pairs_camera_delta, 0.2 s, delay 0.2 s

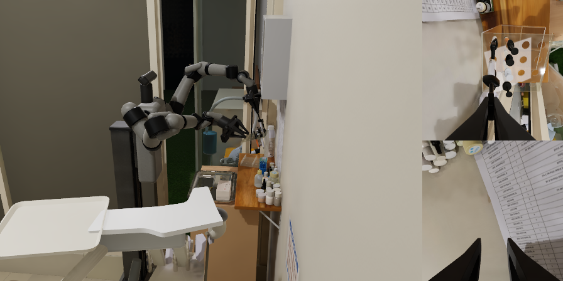R 157 -28 1713, 85 49 -22, 51 -60 62, 26. L 237 -153 1908, 27 93 25, -92 17 35, 5. Camera 810, 0 -94 -34

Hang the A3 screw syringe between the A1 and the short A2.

R: position x=+0 y=+0 z=+0 grip=+1 | L: position x=+2 y=+12 z=+3 rotation rx=+0.3 ry=+0.0 rz=+0.2 grip=-5
